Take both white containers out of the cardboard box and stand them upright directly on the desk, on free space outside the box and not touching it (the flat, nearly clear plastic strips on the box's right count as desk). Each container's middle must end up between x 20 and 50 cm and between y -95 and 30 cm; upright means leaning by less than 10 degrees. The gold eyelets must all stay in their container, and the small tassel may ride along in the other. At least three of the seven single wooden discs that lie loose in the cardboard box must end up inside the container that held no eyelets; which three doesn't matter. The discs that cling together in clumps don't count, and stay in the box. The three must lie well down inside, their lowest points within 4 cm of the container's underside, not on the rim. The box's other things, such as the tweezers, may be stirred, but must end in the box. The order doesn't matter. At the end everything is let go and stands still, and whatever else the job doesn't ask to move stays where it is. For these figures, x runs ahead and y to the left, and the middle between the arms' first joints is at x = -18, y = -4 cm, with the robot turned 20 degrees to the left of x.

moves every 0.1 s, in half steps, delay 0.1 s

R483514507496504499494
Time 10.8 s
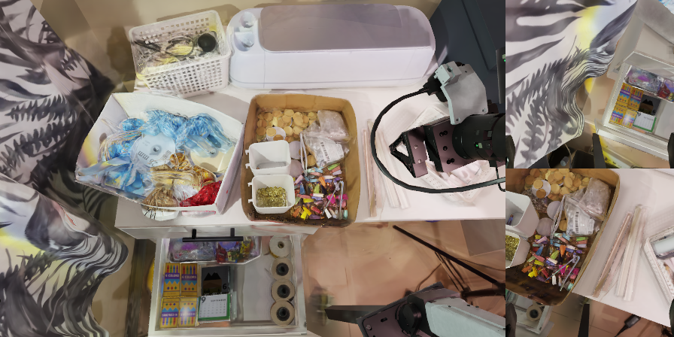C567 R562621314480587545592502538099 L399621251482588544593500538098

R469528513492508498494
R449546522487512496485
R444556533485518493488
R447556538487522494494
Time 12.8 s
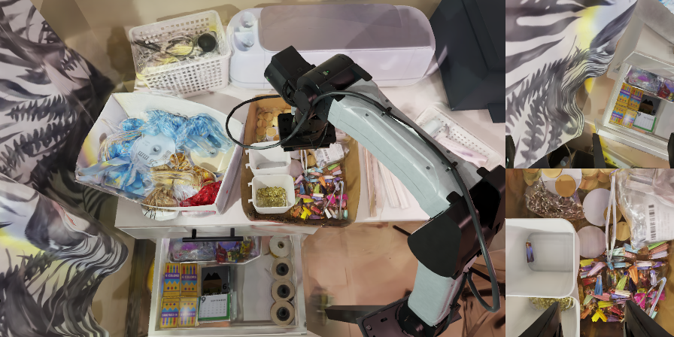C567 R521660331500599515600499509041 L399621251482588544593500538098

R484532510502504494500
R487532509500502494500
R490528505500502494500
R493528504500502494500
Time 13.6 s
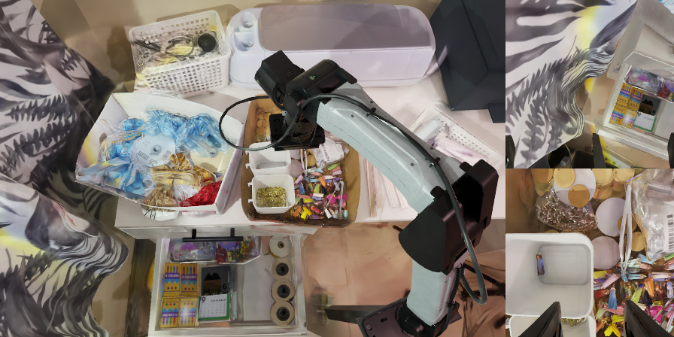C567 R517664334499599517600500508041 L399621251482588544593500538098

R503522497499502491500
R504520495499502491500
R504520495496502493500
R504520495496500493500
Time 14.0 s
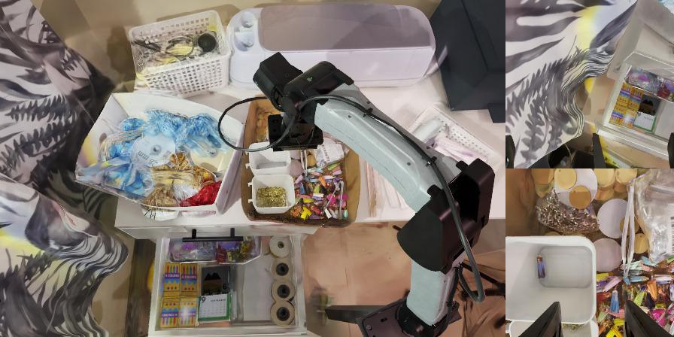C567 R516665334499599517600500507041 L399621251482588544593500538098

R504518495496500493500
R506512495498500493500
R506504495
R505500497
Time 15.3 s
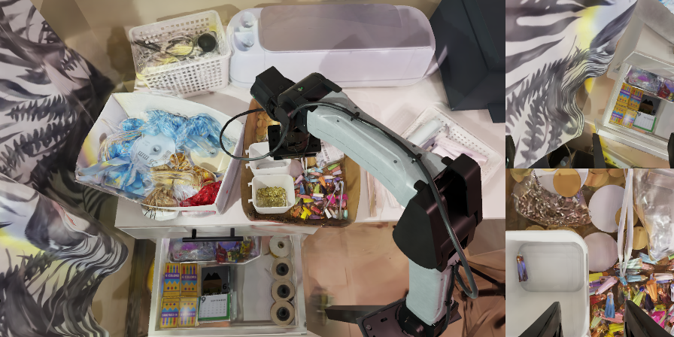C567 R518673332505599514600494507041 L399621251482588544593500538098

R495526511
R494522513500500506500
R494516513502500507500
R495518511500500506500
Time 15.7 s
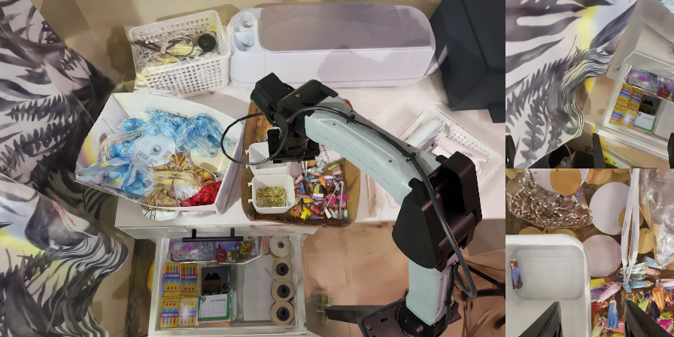C567 R518677332505599514600494507041 L399621251482588544593500538098

R495518509
R495518509
R495514509500500506494
R495510509500500506494
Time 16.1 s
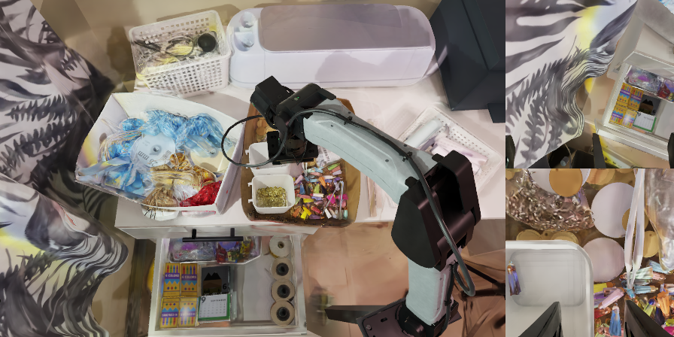C567 R518679332505599514600494507040 L399621251482588544593500538098

R495506509500500506488
R495504509500500506490
R498504508499500504495
R498502508
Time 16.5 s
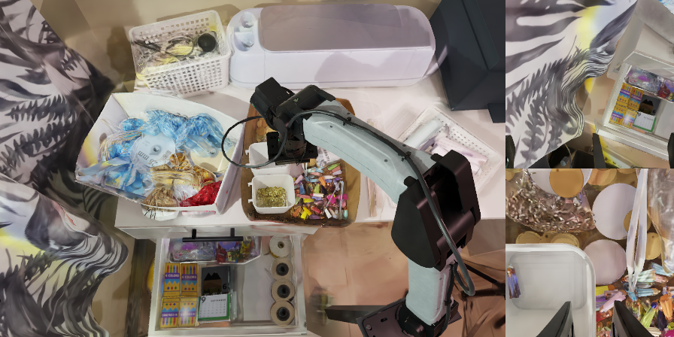C567 R517680333504599514600495507027 L399621251482588544593500538098

R498502506
R496500505
R496496505501500504494
R495496503501498504494
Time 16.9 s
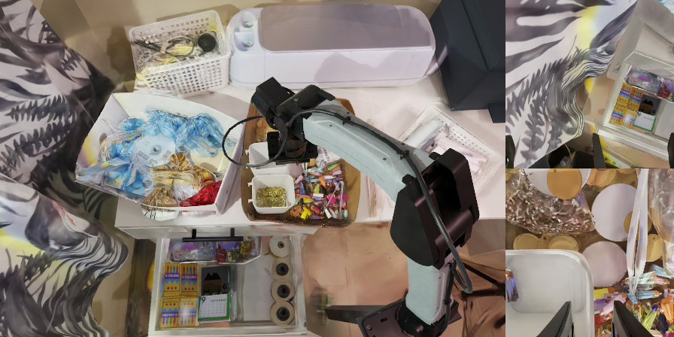C567 R518681333504599513600495507026 L399621251482588544593500538098

R495496503501498502488
R498496501501498502488
R500496500500498500490
R500496500500500500493
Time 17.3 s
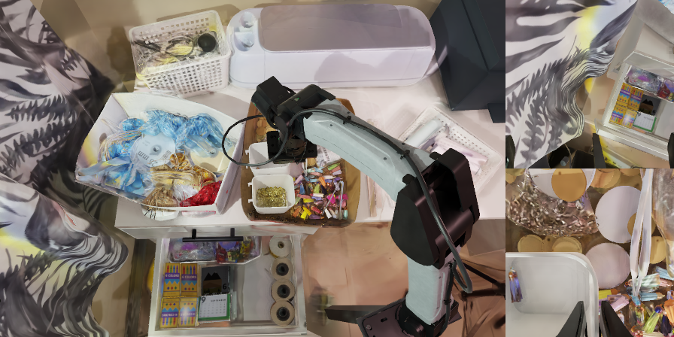C567 R517681333502599513600497507010 L399621251482588544593500538098

R500496500500500500495
hold
R498496501
R498496501
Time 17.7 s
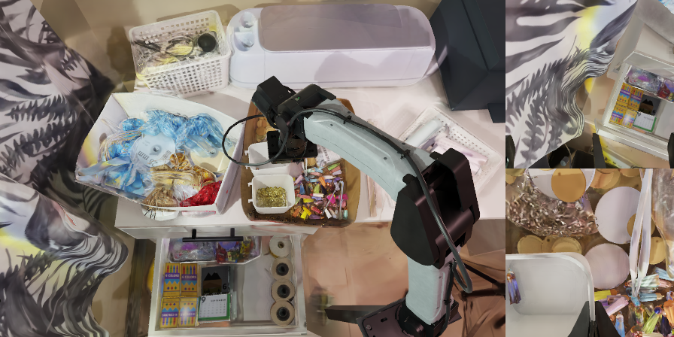C567 R517680333502599514600497507002 L399621251482588544593500538098

R498496501502500501504
R498496501
R498496501
R498496501
R498496501
R499496502
R499496502
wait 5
R501476504503500503500
R500456508505500504500
R502414515519500512500
R509378517530500520500
R551366505531500522500
R591372497531502520500
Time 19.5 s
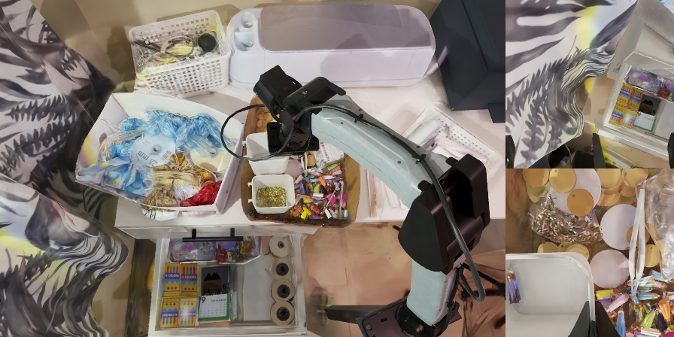C567 R516670336496598522600502507002 L399621251482588544593500538098

R611424486519502512500
R602472481508500507500
R584504480
R551512484499492502500
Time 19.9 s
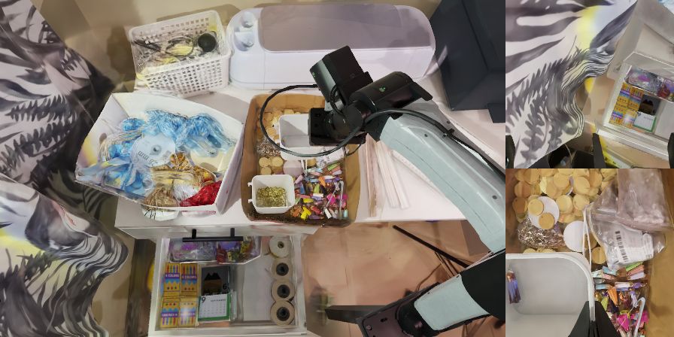C567 R534656335492594533600507503002 L399621251482588544593500538098

R551504484501494502500
R559496485505494506500
R578498478503496505500
R562496483505496504500
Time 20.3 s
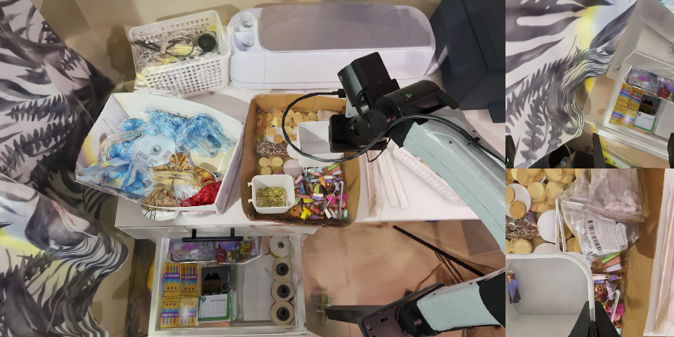C567 R545658332492595531600507503002 L399621251482588544593500538098

R555498483505494504500
R558504482503492505500
R572506476503494505500
R557502484503496503500
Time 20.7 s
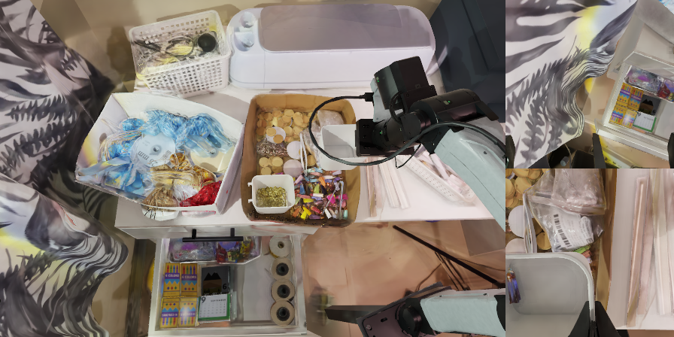C567 R557657330493595531600507502002 L399621251482588544593500538098

R552502480503492503500
R556502482503492505500
R573508474501492504500
R556504480503494503500
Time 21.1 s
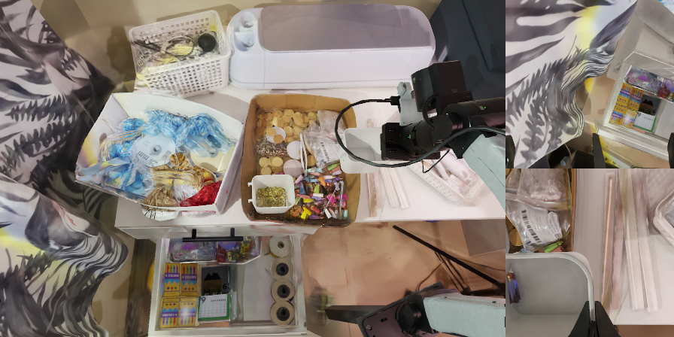C567 R568657328493595532600507501002 L399621251482588544593500538098

R549506475503492503500
R552510474501490504500
R570512471500492506500
R551510476501492504500
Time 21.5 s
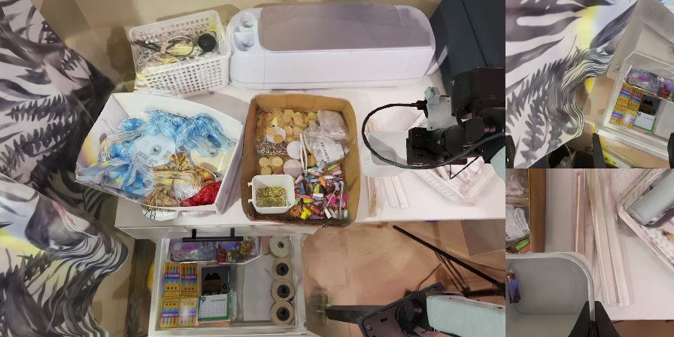C567 R580657325493594532600507500002 L399621251482588544593500538098

R535532475501490504500
R522554475501488504500
R527566481502490507500
R523548492505494504500
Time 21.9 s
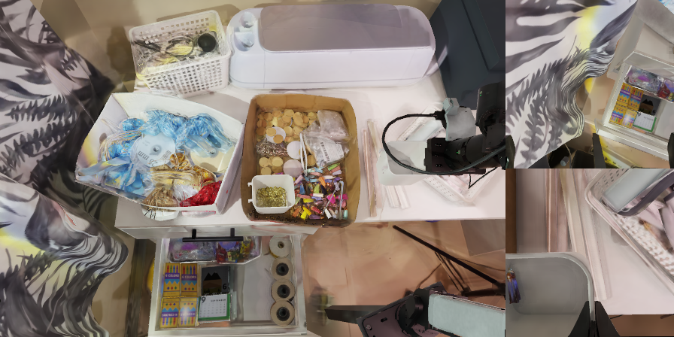C567 R589663321493595530600507500002 L399621251482588544593500538098

R506538506510492503500
R493538510509492505500
R490544505507494504500
R491542503505496506500
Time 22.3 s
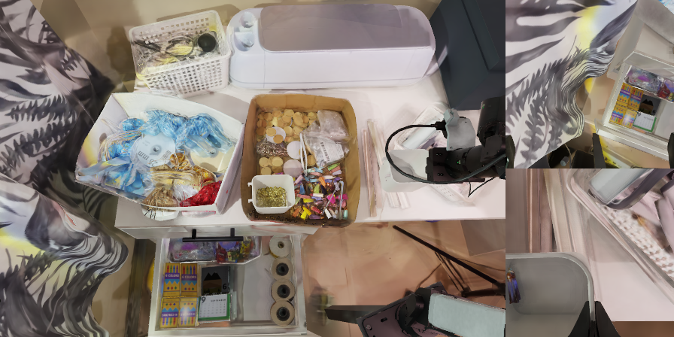C567 R591669321493595530600507501002 L399621251482588544593500538098

R493538504505496506500
R492532506505496506500
R493532504503496505500
R491534501503496505500
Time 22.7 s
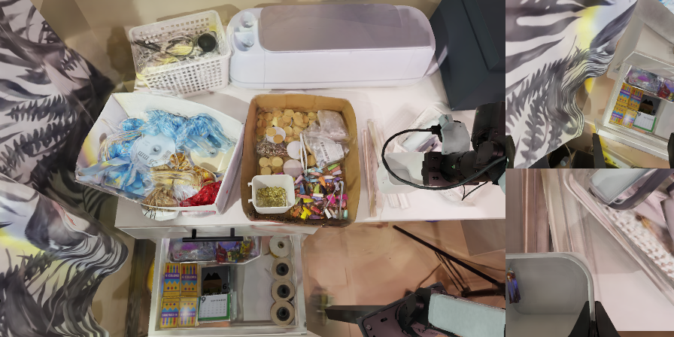C567 R591673321493594532600507502002 L399621251482588544593500538098

R492536500500498506500
R490538497500498506500
R492530500500498506500
R492526498500498506500
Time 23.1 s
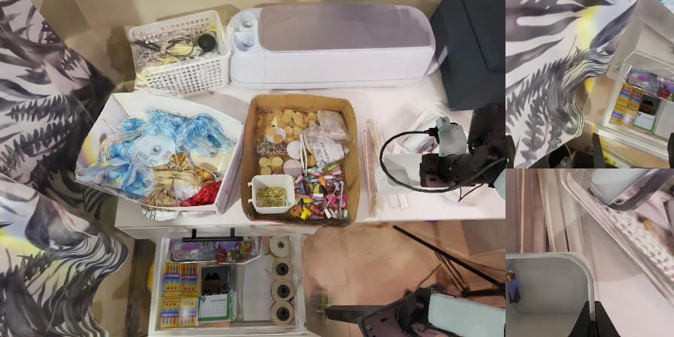C567 R591675321493594533600507502002 L399621251482588544593500538098

R492520500498498506500
R490520497498498506500
R491520495498498506500
R491518495498498506500
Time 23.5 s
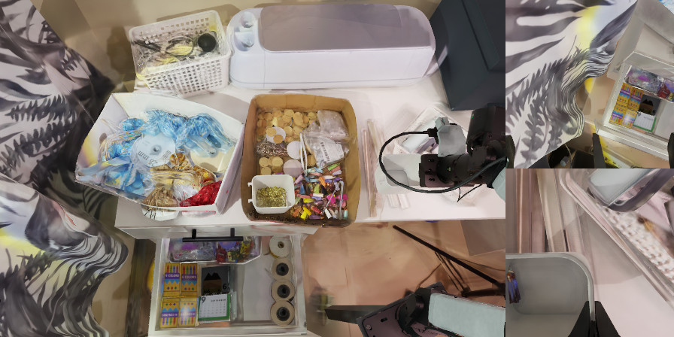C567 R591676322493594533600507502002 L399621251482588544593500538098

R491516495498498506500
R492512498
R496506499
hold
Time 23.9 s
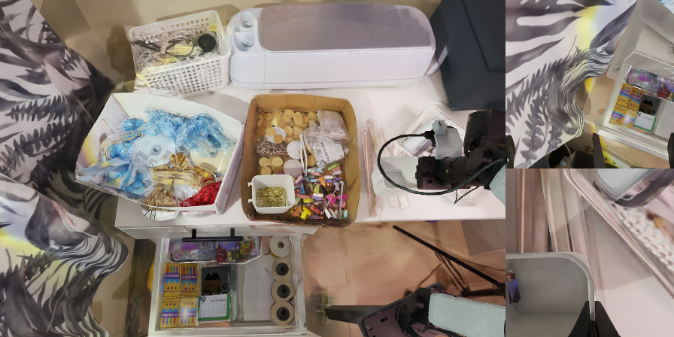C567 R590678321491594532600509503002 L399621251482588544593500538098

hold
hold
hold
R501508498
R502514499
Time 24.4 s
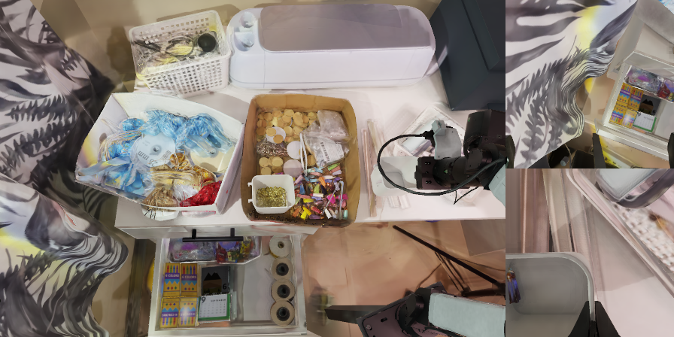C567 R590678321490594533600509503002 L399621251482588544593500538098

R502518499
R502516501
R501514502
R501514504
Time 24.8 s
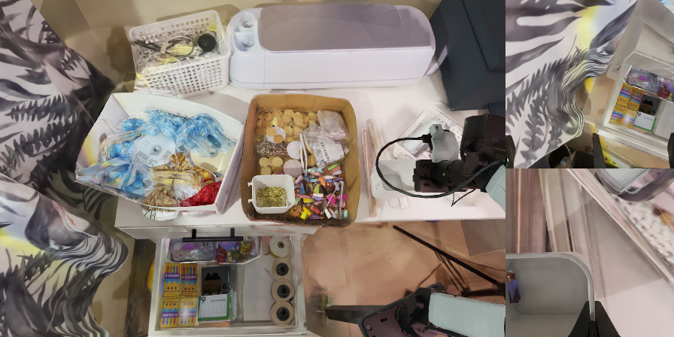C567 R590681321490594532599510503002 L399621251482588544593500538098

R501514504
R501510504
R501504504
R501500504502500499528
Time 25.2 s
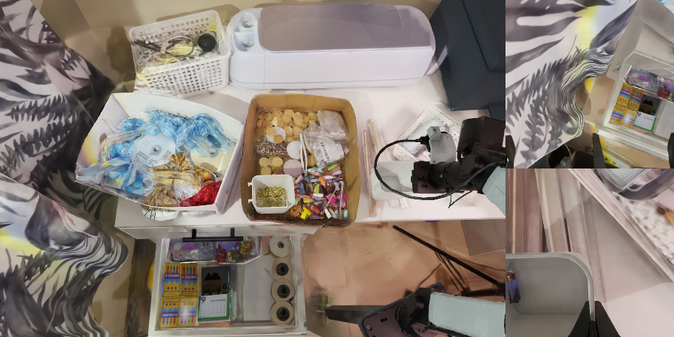C567 R590683321490594532599510503002 L399621251482588544593500538098

R501500502500500500528
R500502500500500500518
hold
hold
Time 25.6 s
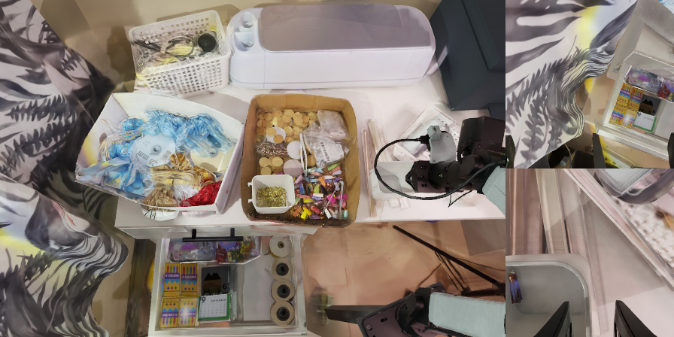C567 R590683321490594533599509503029 L399621251482588544593500538098

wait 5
R501478498
R501456498
R496416499
R493376502
R463384497
R434414482504500499500
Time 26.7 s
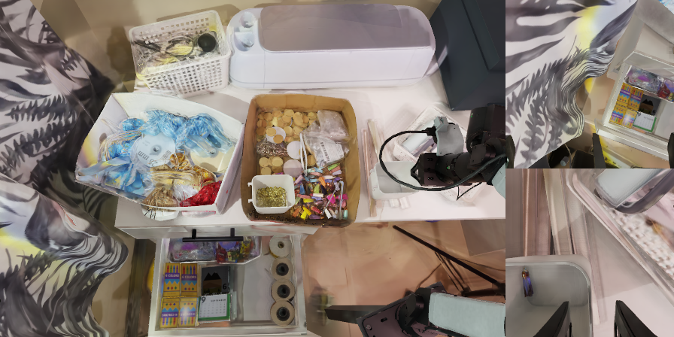C567 R590674323490594534600509503029 L399621251482588544593500538098

R414450467
R414470467498506499500
R421482472501510496500
R425488473502512494500
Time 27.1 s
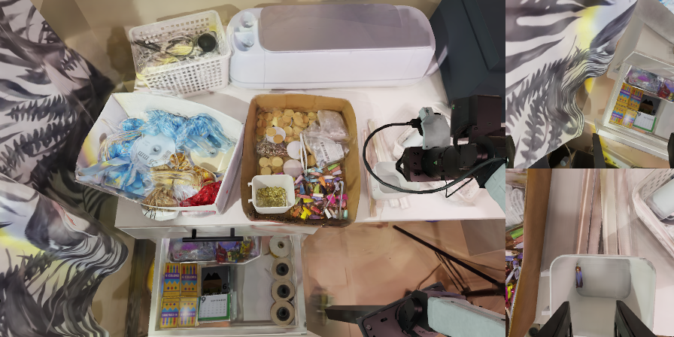C567 R575666322486592535599511509029 L399621251482588544593500538098

R428490476504514495505
R431488485507516496505
R432486490510516495500
R430482495514516496500
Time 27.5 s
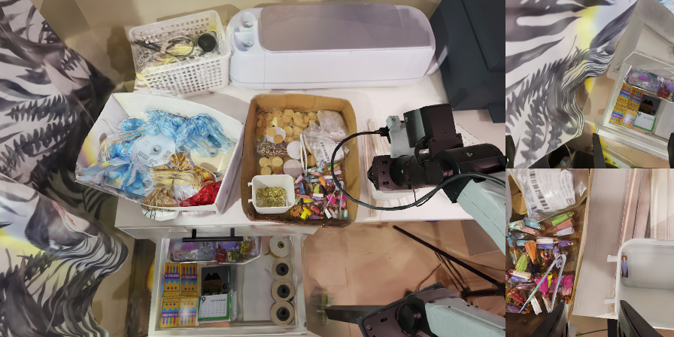C567 R561667317486593533599511511033 L399621251482588544593500538098

R429480499516516496500
R430480502516516496500
R429482505516516496500
R426484509516516496500
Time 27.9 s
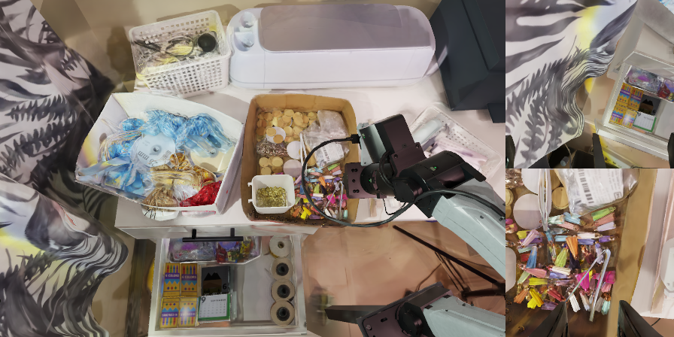C567 R547667314486593535599510512033 L399621251482588544593500538098

R424478514518516497500
R419472519521516498506
R420468522525516501506
R429472520525516501500
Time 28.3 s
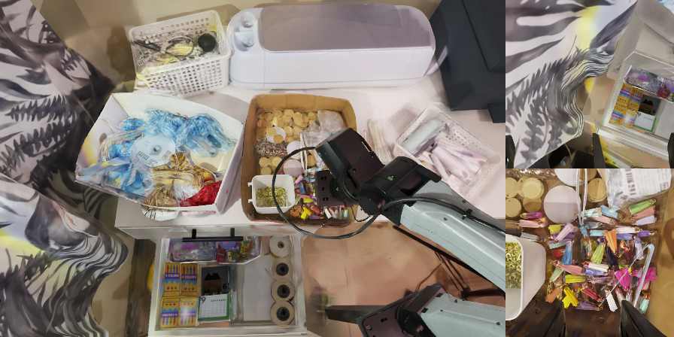C567 R534669311489592537599508512037 L399621251482588544593500538098

R449472522523516501500
R458476523520516502500
R463480524518514501500
R464482520516510503500
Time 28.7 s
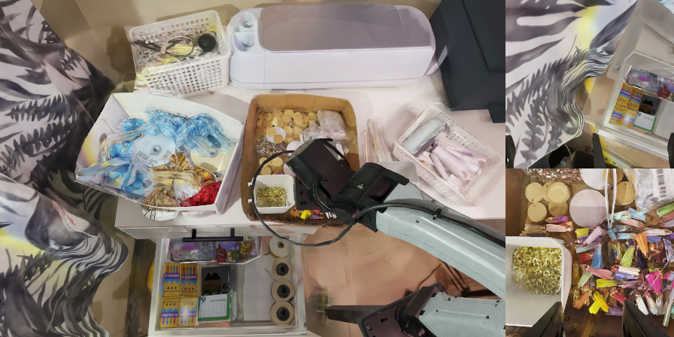C567 R525670311490591540599507509039 L399621251482588544593500538098

R466482521514510502500
R471478520514508502500
R473476521514508502500
R480480519514508502500
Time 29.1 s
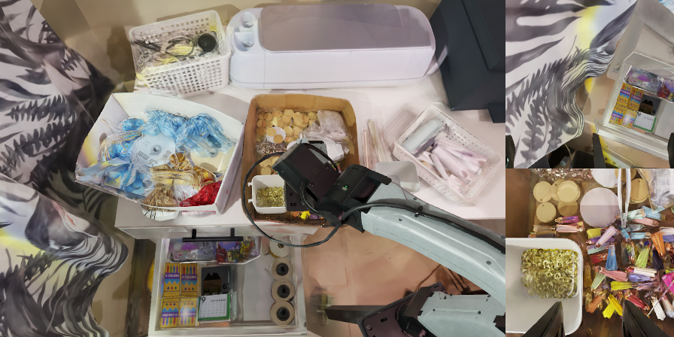C567 R521672311490591541599507508039 L399621251482588544593500538098

R483484520515508500500
R484488518515506500500
R486488519515506500500
R491486516513506500500
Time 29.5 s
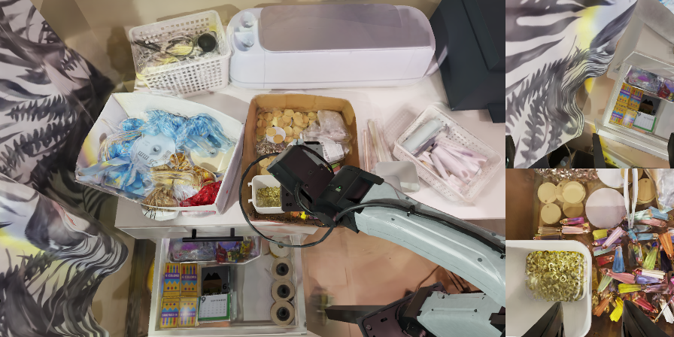C567 R519673311490590541599507507039 L399621251482588544593500538098

R495484515513506500500
R496486513511506499500
R498486514511506497500
R498486512511504497500
